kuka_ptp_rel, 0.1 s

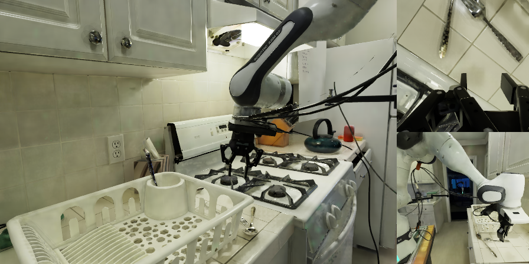R joints -5 22 -14 -115 19 140 34, 599 -176 113, 11 10 -99, 90 42 14, 44. Camera 368 530 365, 46 -88 -15, -89 -46 -2

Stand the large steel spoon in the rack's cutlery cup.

PTP_REL {A1 -0.82, A2 0.91, A3 -0.14, A4 0.93, A5 0.68, A6 -2.16, A7 0.80}
GRIP(43.7)
